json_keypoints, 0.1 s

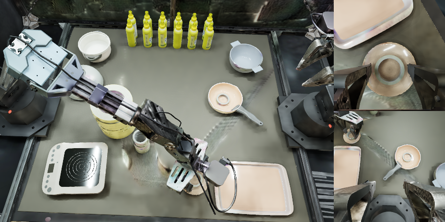R -3 -323 267, -2 51 -86, 100 4 0, 43. L -205 -87 21, -22 -35 -91, -87 49 2, 54. Camera -368 2 730, 48 0 -88, 4 -100 2
{"right": {"points": [-0.6, -384.2, 370.9, -34.3, -324.6, 267.4, 28.4, -322.2, 267.4]}, "left": {"points": [-178.7, -44.1, 130.4, -237.4, -68.6, 22.1, -172.7, -104.7, 20.6]}}

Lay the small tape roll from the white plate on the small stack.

{"right": {"points": [-0.7, -384.3, 370.8, -34.9, -324.8, 267.3, 28.7, -322.4, 267.3]}, "left": {"points": [-178.1, -42.1, 129.8, -237.0, -66.5, 21.3, -171.2, -103.2, 20.0]}}
